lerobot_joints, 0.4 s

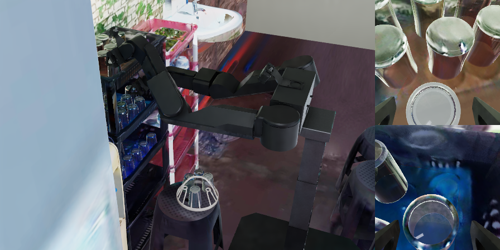R joints -66 7 8 -25 -10 9 37, 781 -235 67, 80 8 -59, 10 -99 0, 67. L joints 88 0 -51 48 50 21 -66, 719 0 340, 76 -23 -61, -28 -96 1, 71. Camera -167 1402 1137, 31 -76 -56, -93 -38 0
{"right_j1.pos": -65.9, "right_j2.pos": 6.9, "right_j3.pos": 8.1, "right_j4.pos": -24.8, "right_j5.pos": -10.0, "right_j6.pos": 8.8, "right_j7.pos": 36.8, "right_grip.pos": 67, "left_j1.pos": 87.9, "left_j2.pos": -0.4, "left_j3.pos": -50.8, "left_j4.pos": 48.4, "left_j5.pos": 49.6, "left_j6.pos": 21.1, "left_j7.pos": -65.7, "left_grip.pos": 71}

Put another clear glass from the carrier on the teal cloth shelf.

{"right_j1.pos": -63.2, "right_j2.pos": 6.3, "right_j3.pos": 7.3, "right_j4.pos": -34.8, "right_j5.pos": -10.1, "right_j6.pos": 3.1, "right_j7.pos": 50.7, "right_grip.pos": 68, "left_j1.pos": 85.4, "left_j2.pos": -6.8, "left_j3.pos": -50.6, "left_j4.pos": 67.6, "left_j5.pos": 47.1, "left_j6.pos": 29.3, "left_j7.pos": -69.3, "left_grip.pos": 72}
